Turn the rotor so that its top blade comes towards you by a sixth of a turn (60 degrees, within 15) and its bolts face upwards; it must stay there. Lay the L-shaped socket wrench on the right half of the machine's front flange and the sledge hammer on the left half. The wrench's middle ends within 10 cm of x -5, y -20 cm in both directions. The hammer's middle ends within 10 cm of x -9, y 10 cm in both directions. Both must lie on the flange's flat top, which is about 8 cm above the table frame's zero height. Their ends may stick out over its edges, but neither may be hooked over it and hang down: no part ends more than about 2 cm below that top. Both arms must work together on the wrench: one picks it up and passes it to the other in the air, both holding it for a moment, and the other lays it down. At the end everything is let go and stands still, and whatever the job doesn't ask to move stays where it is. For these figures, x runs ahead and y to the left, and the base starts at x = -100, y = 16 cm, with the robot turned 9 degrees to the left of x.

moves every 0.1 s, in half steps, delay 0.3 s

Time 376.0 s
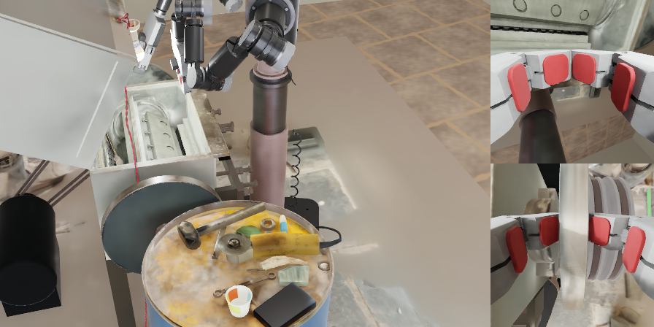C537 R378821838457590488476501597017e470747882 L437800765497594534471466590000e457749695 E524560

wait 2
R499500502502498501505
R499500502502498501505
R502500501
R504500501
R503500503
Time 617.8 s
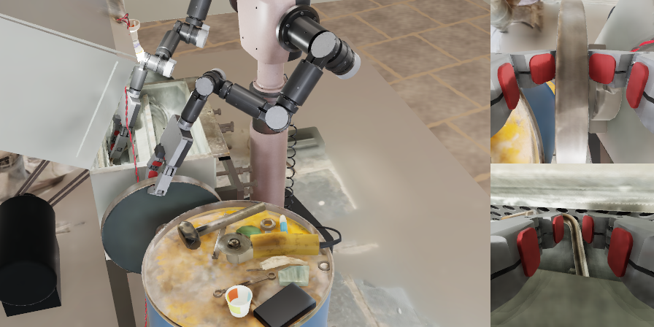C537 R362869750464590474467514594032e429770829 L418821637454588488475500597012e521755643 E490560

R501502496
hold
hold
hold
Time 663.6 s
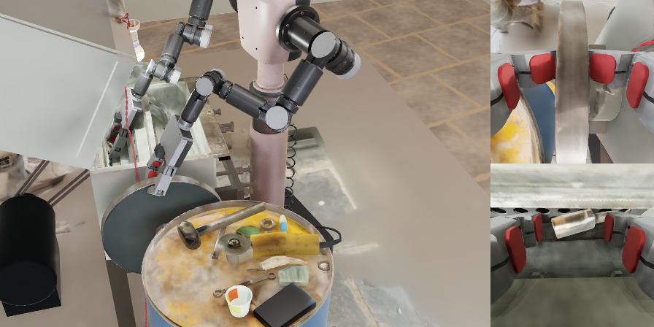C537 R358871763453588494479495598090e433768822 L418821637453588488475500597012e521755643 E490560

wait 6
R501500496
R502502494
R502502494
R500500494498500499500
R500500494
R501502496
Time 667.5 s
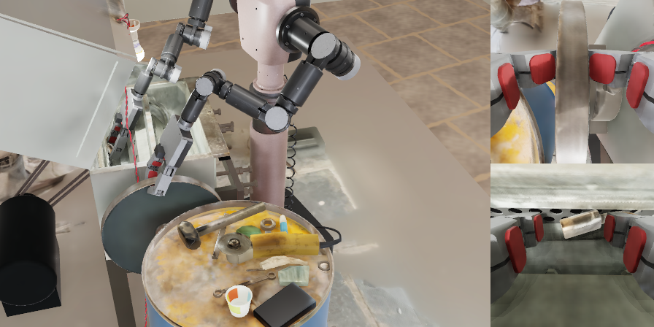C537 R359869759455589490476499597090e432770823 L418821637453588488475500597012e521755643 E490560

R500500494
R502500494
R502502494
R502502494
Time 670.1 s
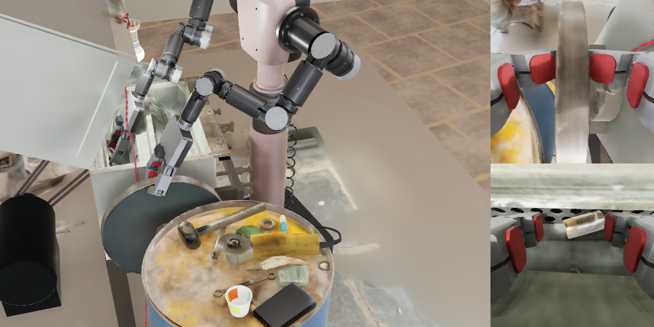C537 R361869751456588484474504596090e433769821 L418821637453588488475500597012e521755643 E490560

R503500491
R501500490
R503500491498500499500
R503500492e501506504
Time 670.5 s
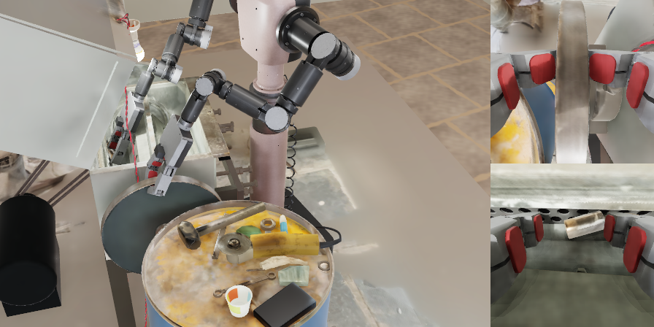C537 R362869749456588482473506596090e433769821 L418821637453588488475500597012e521755643 E490560

R502500494498498499500
R502500494
R502502494
R502500494
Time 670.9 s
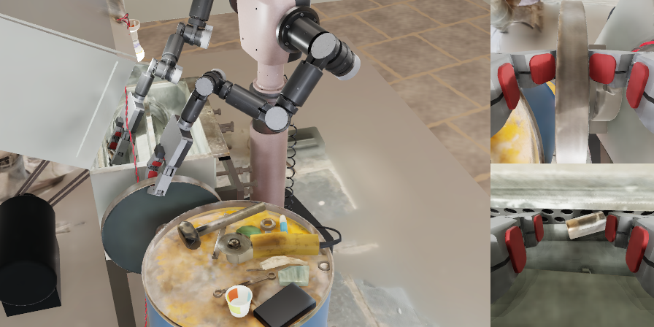C537 R362868747457588481472507596090e433769820 L418821637453588488475500597012e521755643 E490560

R502500494
R501500496498500499500
R501502496
R502502494
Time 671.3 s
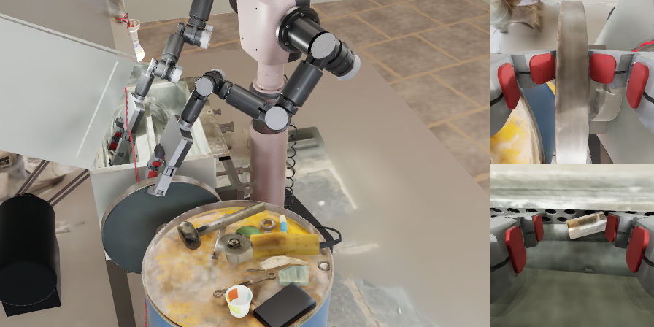C537 R363868746457588481472507596090e433769820 L418821637453588488475500597012e521755643 E490560

R502500494
R501500496498498499500
R502500494
R501502496
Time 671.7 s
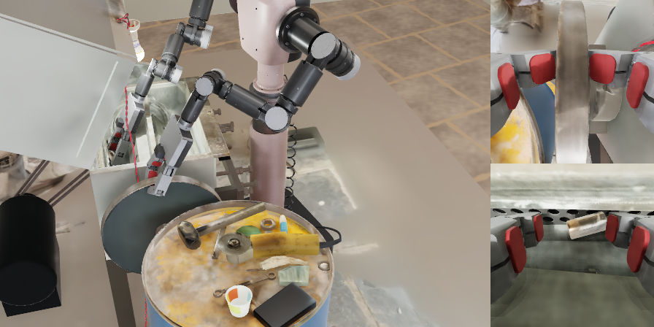C537 R363868745457588480472508596090e433768820 L418821637453588488475500597012e521755643 E490560

R502500494
R501500496
hold
hold
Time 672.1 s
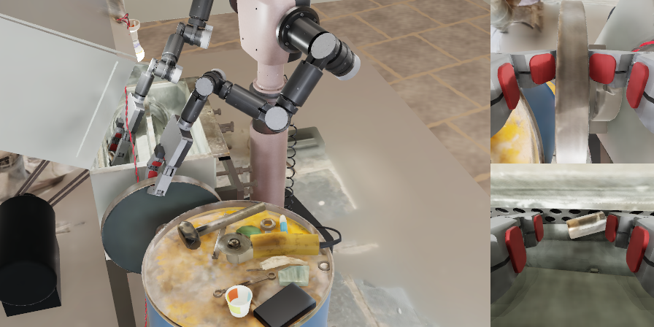C537 R363868744458588479471509595090e433769820 L418821637453588488475500597012e521755643 E490560

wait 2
R502492505
R506484513
R508482513
R506480513
R502484518501500498491
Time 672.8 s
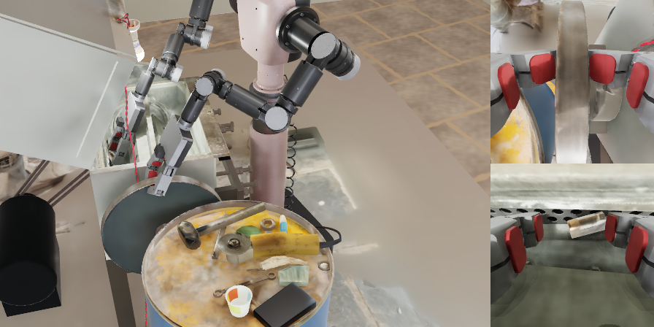C537 R364866745458588479471509595090e433769821 L418821637453588488475500597012e521755643 E490560

R501488522501500498491
R500488523502500501500
R501494517
R501494517503502499500
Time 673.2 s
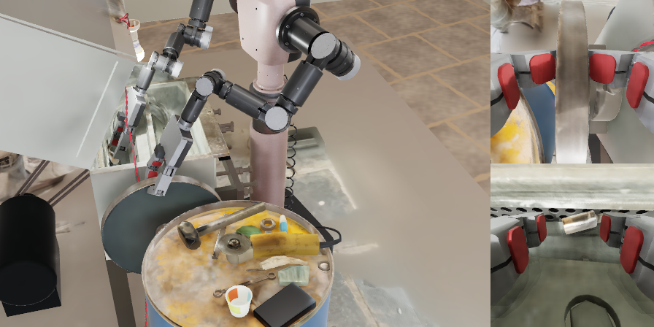C537 R365862748458588479471509595081e433772825 L418821637453588488475500597012e521755643 E490560

R499490523
R499488521
R501492515502500501500
R498498518504500499482
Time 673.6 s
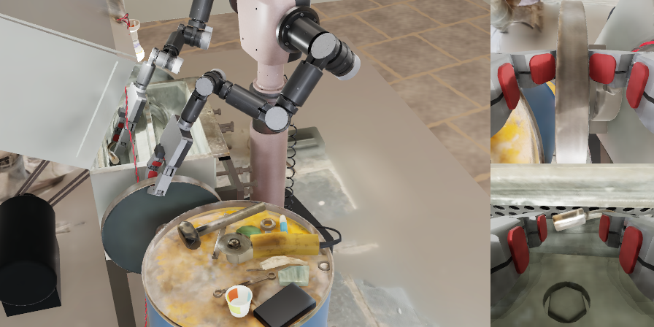C537 R365860753458589481472508596080e433774828 L418821637453588488475500597012e521755643 E490560

R494500523504502499481
R494498519
R494500519504502499500
R494502523
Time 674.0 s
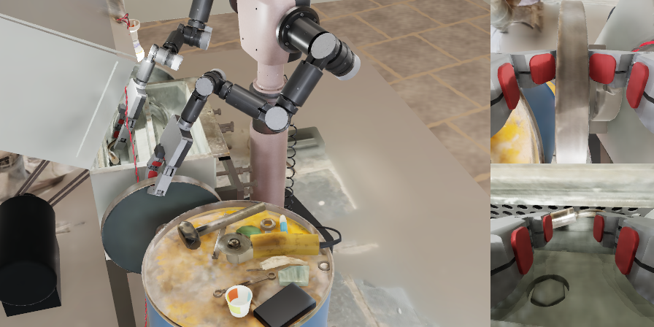C537 R365859758459589483473505596062e432774830 L418821637453588488475500597012e521755643 E490560

R494500519503500499500
R494500517505502498500
R495500515
R495498513
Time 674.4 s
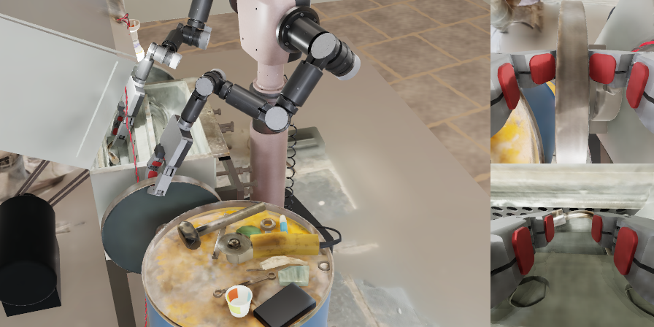C537 R364859762459590486474503597060e431774831 L418821637453588488475500597012e521755643 E490560

R498500512503500499500
R497502509
R496502507502500501487
R496506507502500501487
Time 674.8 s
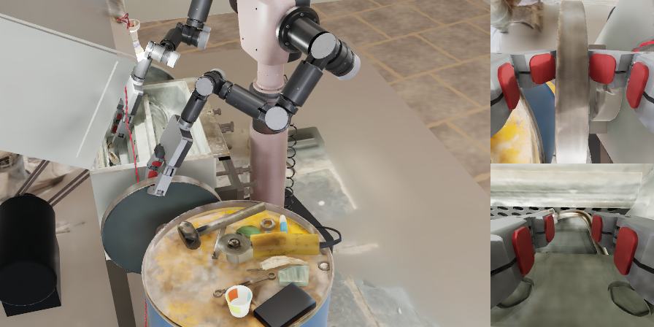C537 R363858765459591488475501597060e430774832 L418821637453588488475500597012e521755643 E490560

R494506504503502499500
R494506504
R494504504
R496504505502500501500
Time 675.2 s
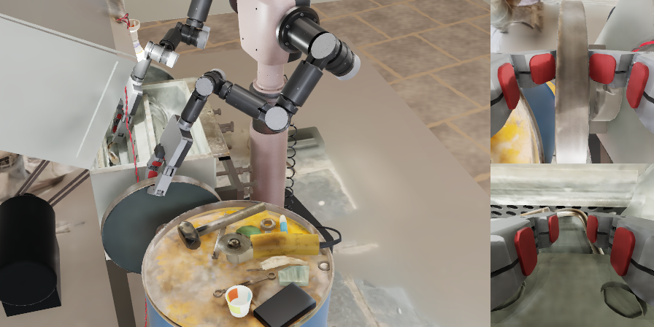C537 R362859768460591491476499597045e430773832 L418821637453588488475500597012e521755643 E490560

R496504505
R497504503503500499500
R497504503
R497502501
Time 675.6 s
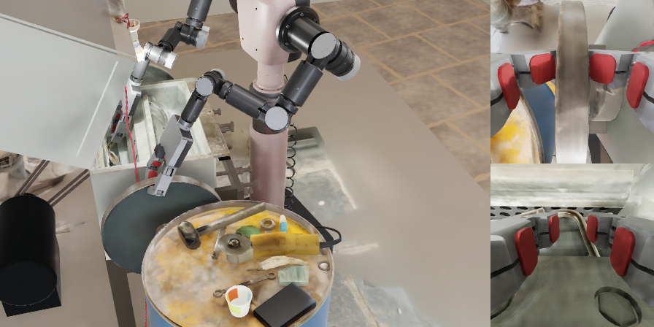C537 R361860769460591492477498597045e429772831 L418821637453588488475500597012e521755643 E490560

R497502501
R499504502
R499504502502500501500
R497504503
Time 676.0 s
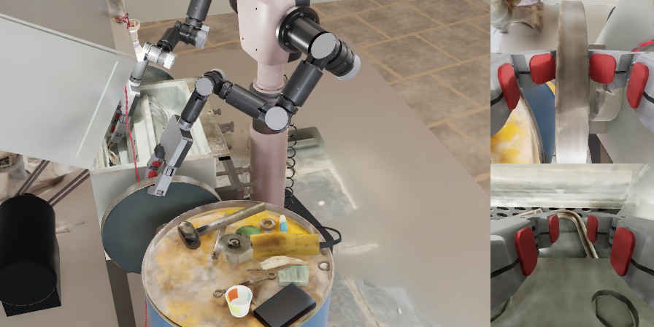C537 R360860769460591493477498597046e429772830 L418821637453588488475500597012e521755643 E490560

R497504503
R497502501503502499500
R497502501
R497502501
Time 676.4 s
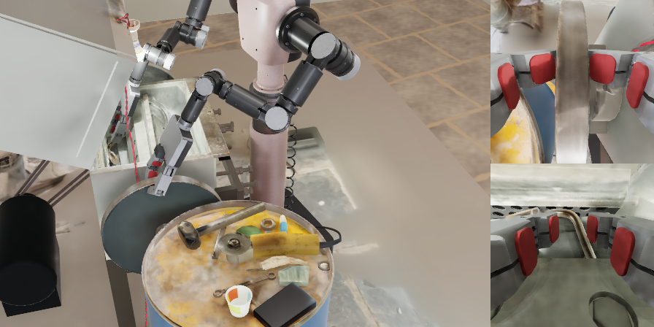C537 R360861770460592494477497597046e429772830 L418821637453588488475500597012e521755643 E490560

R497504503
R497504503
hold
hold
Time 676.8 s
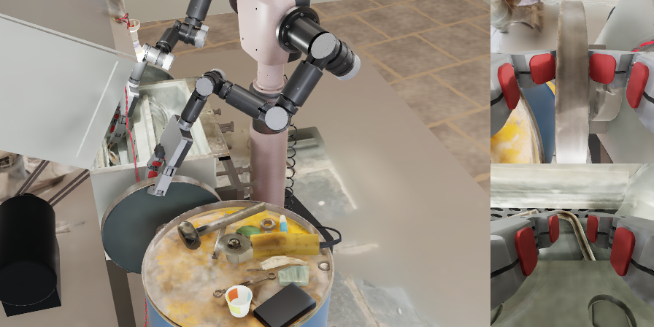C537 R359861770460592495477496597046e428771829 L418821637453588488475500597012e521755643 E490560

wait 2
R498504499
R496508499
R498508499503500499500
R498506499
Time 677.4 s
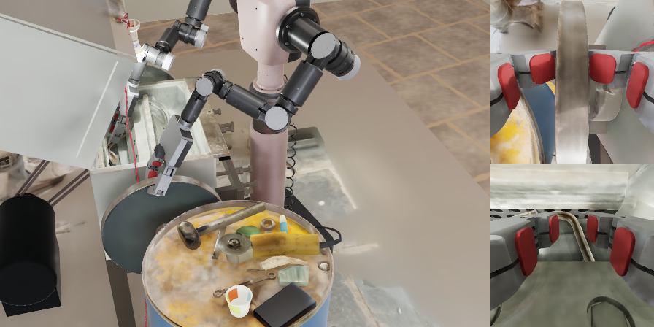C537 R359862771460592495478496597046e428770829 L418821637453588488475500597012e521755643 E490560

R497504497
R496506499
R496506499
R498506499
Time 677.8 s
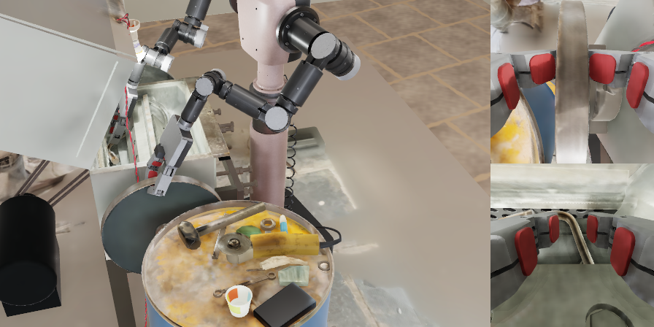C537 R358863771461592496478495597046e428769828 L418821637453588488475500597012e521755643 E490560

R499504497
R498504499
R498504499
R498504499503500499500e497492490
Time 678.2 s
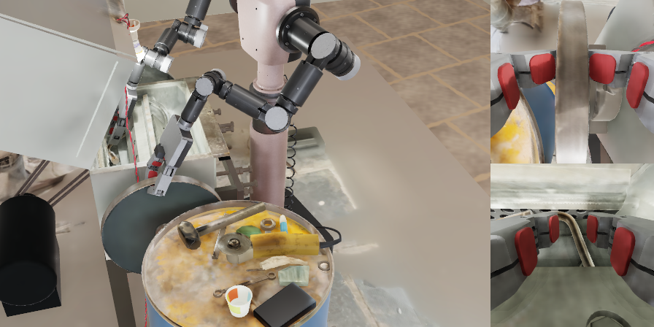C537 R357864771461592496478495597046e428769828 L418821637453588488475500597012e521755643 E490560

R498504499e498490489
R497502497
R498504499
R496504499
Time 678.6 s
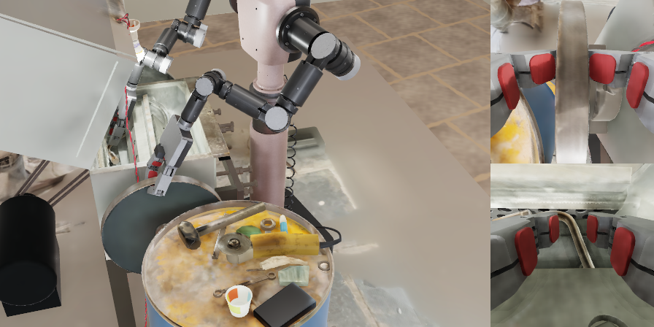C537 R357865771461592497478494597046e427768827 L418821637453588488475500597012e521755643 E490560

R497506497
R499504497
hold
hold
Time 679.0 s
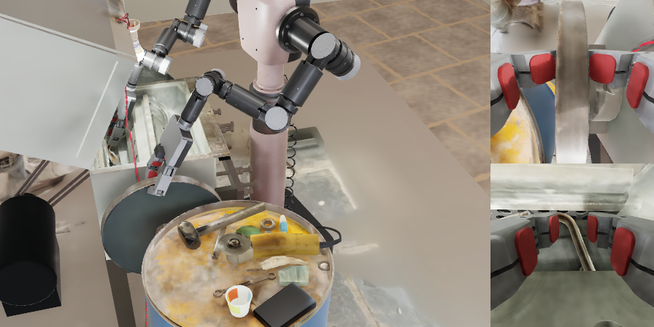C537 R356866771461592497478494597046e427767826 L418821637453588488475500597012e521755643 E490560

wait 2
R499504502
R497504501
R497504501
R499506502
R500506500
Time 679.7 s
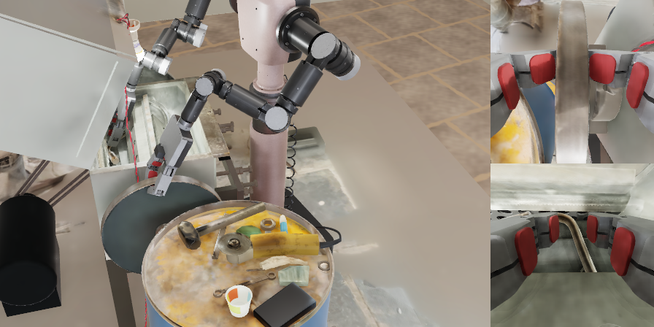C537 R356866771461592497478494597046e427767826 L418821637453588488475500597012e521755643 E490560

R499504502
R499504504
R499506502
R499506502
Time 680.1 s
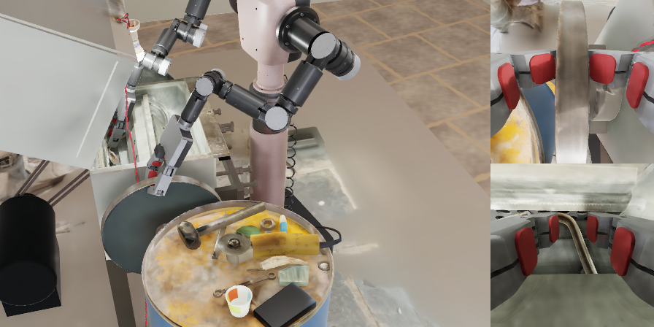C537 R356867771461592497478494597046e427767826 L418821637453588488475500597012e521755643 E490560

R499504502
hold
hold
hold
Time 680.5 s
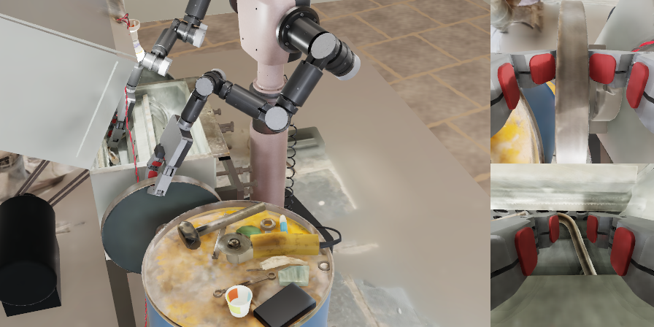C537 R356868771461592497478494597046e427767826 L418821637453588488475500597012e521755643 E490560

hold
R500504500
R498506499
R500504500
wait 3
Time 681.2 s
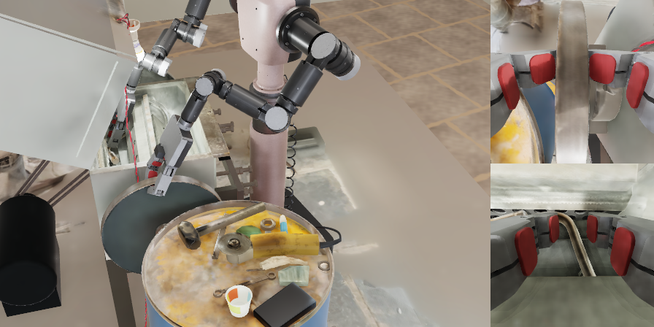C537 R355869772461592497478494597046e427767826 L418821637453588488475500597012e521755643 E490560

hold
R499504497
R500506500
R502504501
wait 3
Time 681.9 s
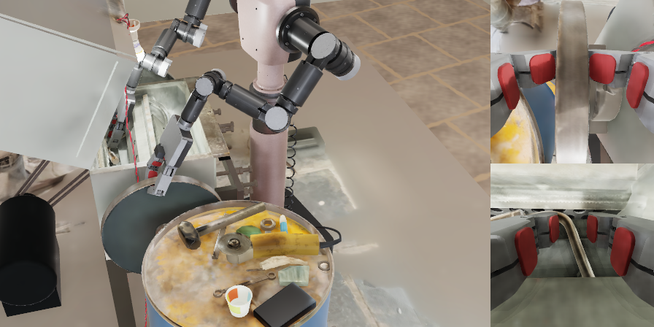C537 R355869772461592497478494597046e427767826 L418821637453588488475500597012e521755643 E490560

hold
R501504498
R499506497
R500504500
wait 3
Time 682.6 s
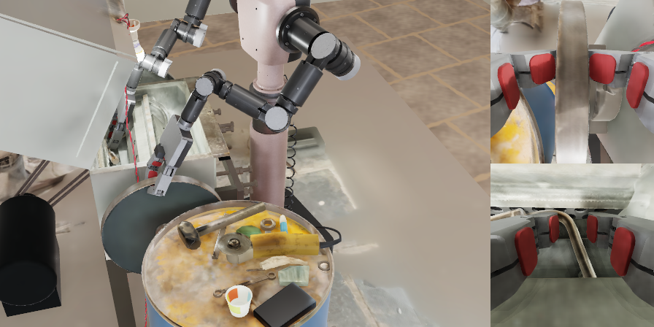C537 R355870772462592497478494597046e427767826 L418821637453588488475500597012e521755643 E490560

hold
R498502499
R496504499
R498504499
hold
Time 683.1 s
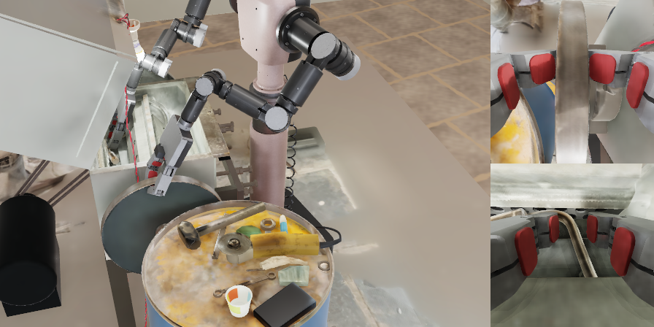C537 R356870772462592497478494597046e427767826 L418821637453588488475500597012e521755643 E490560

hold
hold
hold
R498504499
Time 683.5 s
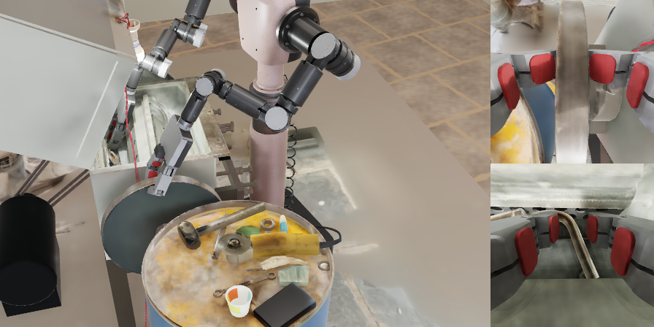C537 R355870772462592497478494597045e427767826 L418821637453588488475500597012e521755643 E490560

R498506499
hold
hold
hold
hold
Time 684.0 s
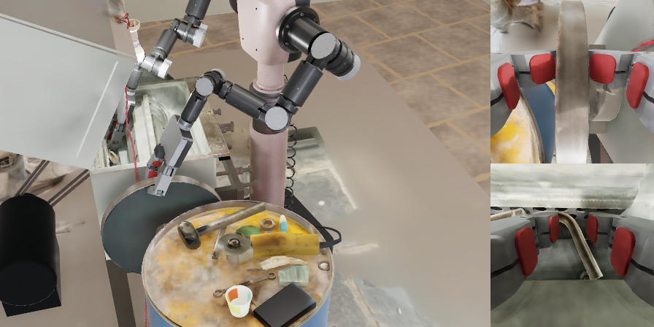C537 R355871771462592497477494597045e427767826 L418821637453588488475500597012e521755643 E490560

hold
hold
R500504500
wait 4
R500502500
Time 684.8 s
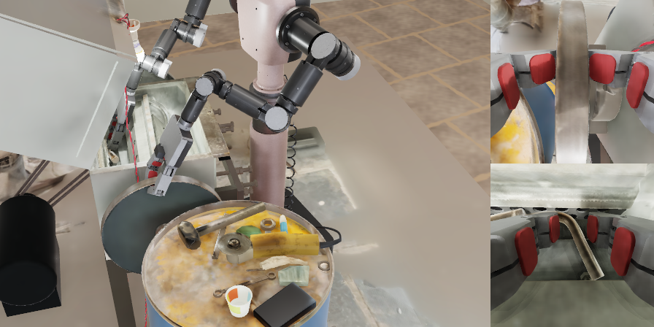C537 R355871771462592497477494597045e427767825 L418821637453588488475500597012e521755643 E490560

R500504500
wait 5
R500504500
hold
hold
hold
hold
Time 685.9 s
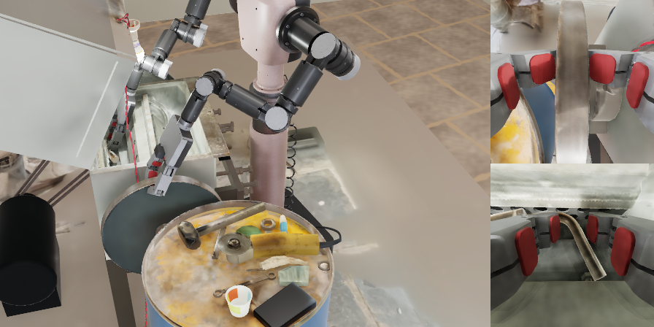C537 R355871771461592496477494597044e427767825 L418821637453588488475500597012e521755643 E490560

hold
R501502498
R501500496
R501500496
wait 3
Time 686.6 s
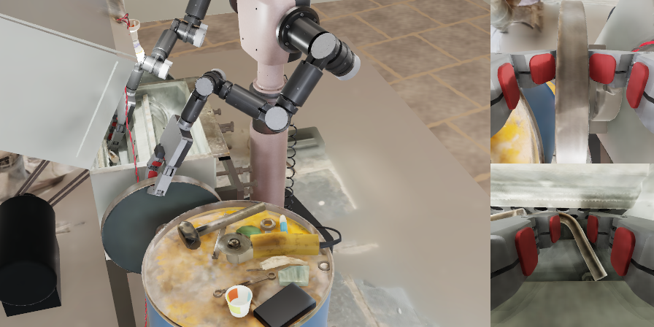C537 R355871771461592497477494597044e427767825 L418821637453588488475500597012e521755643 E490560

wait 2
R499500496
R500500494
R500502494
R500502494
hold
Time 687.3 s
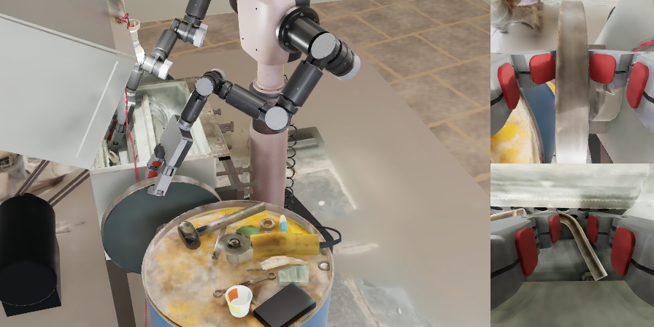C537 R355871771461592497477494597044e428766824 L418821637453588488475500597012e520755643 E490560

hold
hold
hold
hold
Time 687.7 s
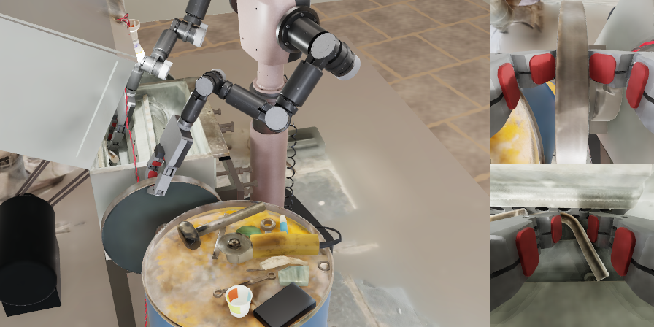C537 R355871770461592497478494597043e428766823 L418821637453588488475500597012e520755643 E490560

R500500500500502500509
R501500498500502500509
R499500496500500500506
hold
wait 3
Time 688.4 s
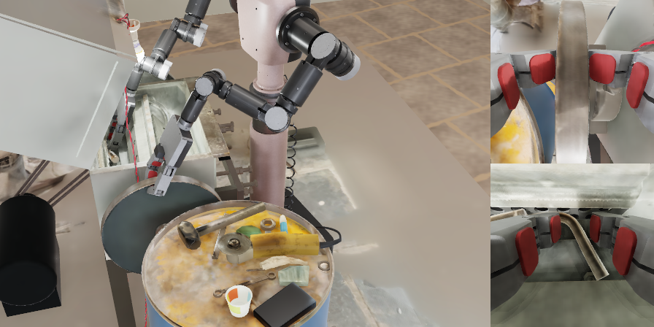C537 R355871771461592498479493597047e428765823 L418821637453588488475500597012e520755643 E490560

hold
R501500496
R502500494
R500502494
R501502492
R500500494
R500500494
hold
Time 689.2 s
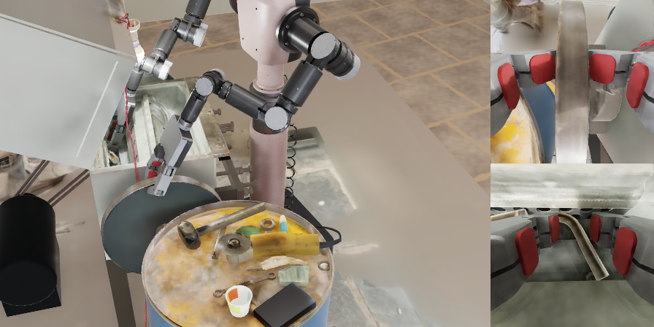C537 R356871770461592498478493597050e428765822 L418821637453588488475500597012e520755643 E490560

hold
hold
hold
R501502498500500500492
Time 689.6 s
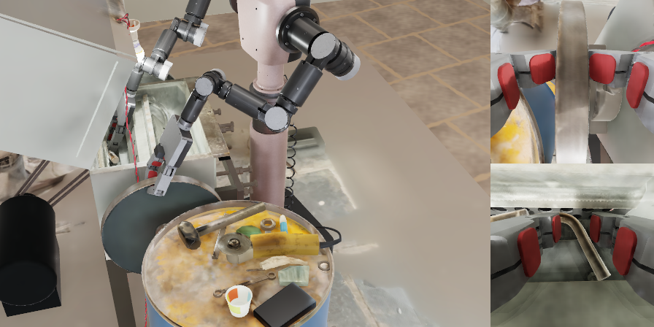C537 R356871769461592498478493597049e428764822 L418821637453588488475500597012e520755643 E490560

R501502498500500500492
R501502498498500499505
R498502499
hold
hold
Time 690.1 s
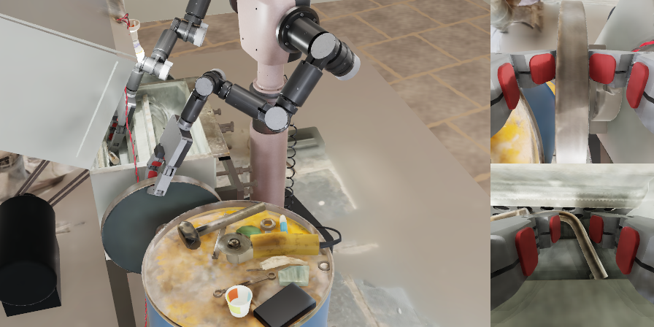C537 R356871769462592497478494597043e428764822 L418821637453588488475500597012e520755643 E490560

hold
hold
R501500498500500500493
R501500498500500500493
R498502499
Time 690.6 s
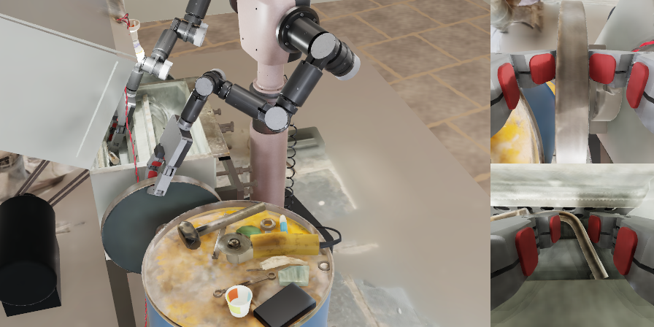C537 R356871769462592497478494597043e428765822 L418821637453588488475500597012e520755643 E490560

hold
hold
hold
hold
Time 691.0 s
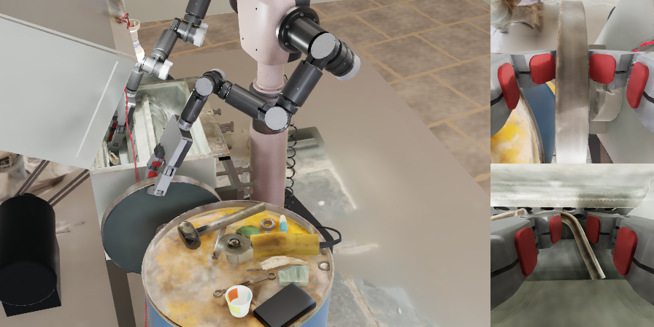C537 R356871769462592497478494597035e428765822 L418821637453588488475500597012e520755643 E490560

hold
R500502500499498502509
R497500501497498503509
hold
R499502502497498503500
R497500501494498504500
R499502504
